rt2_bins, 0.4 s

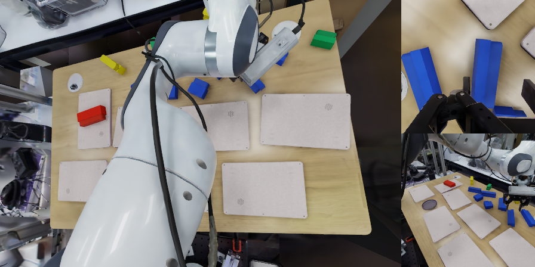R 716 -160 102, -5 -7 -100, -69 72 -2, 65. Camera 459 -199 700, 9 28 -95, 7 -96 -28

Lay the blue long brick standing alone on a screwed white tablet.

0 128 128 119 130 125 127 65
